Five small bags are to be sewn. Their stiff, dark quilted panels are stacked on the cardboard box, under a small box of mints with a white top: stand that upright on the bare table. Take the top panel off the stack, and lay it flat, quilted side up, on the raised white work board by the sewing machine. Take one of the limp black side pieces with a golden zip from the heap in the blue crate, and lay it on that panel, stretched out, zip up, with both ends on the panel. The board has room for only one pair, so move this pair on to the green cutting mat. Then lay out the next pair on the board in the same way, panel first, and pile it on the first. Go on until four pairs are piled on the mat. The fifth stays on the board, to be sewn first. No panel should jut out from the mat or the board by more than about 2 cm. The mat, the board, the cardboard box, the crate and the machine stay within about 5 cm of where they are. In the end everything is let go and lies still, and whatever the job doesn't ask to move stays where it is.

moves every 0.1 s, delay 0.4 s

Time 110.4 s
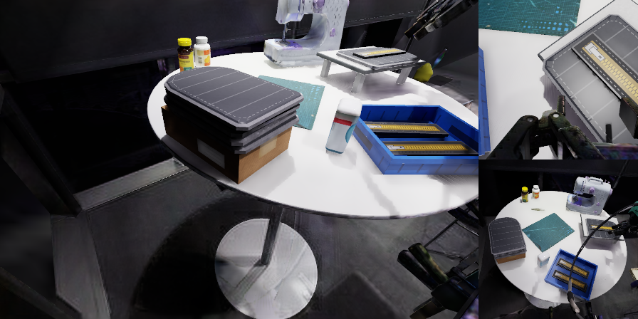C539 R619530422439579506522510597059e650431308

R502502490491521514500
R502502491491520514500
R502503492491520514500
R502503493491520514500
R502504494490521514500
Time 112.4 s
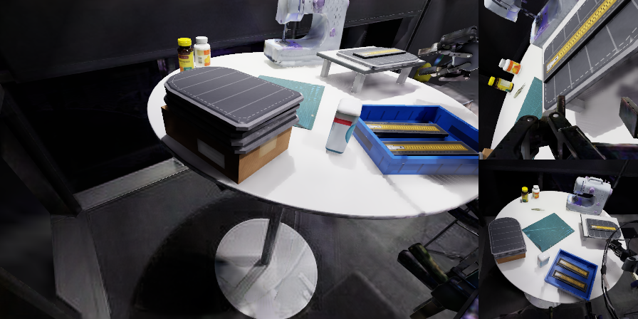C539 R624543411430537561556581515059e655426300

R497499509491519515500
R496498510491519515500
R495498512492520514500
R493497512492520514500
R490496516494516512500
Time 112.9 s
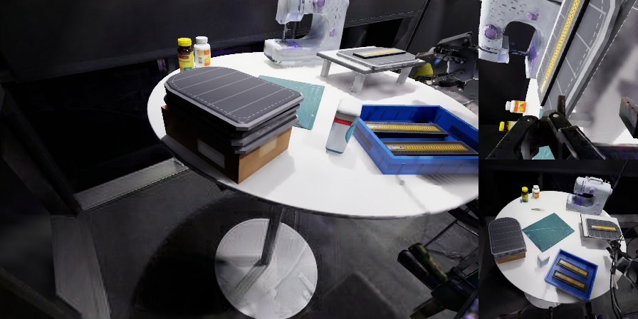C539 R625546412442533575540591491059e654426300

R488495518495511509500
R488494520497507507500
R489494522498504505500
R490494523499502503500
R490495523
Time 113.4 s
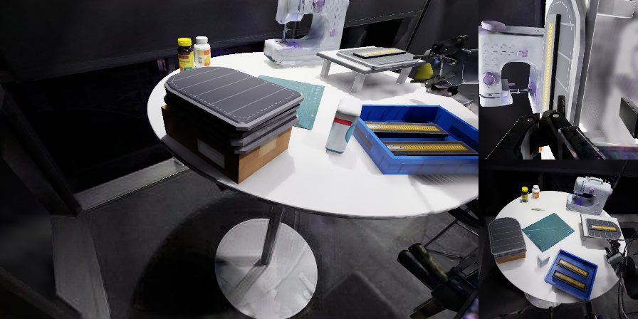C539 R625548414457533584521594474059e652426300

R489497523
R488498523
R489499522
R490500519
R491500517
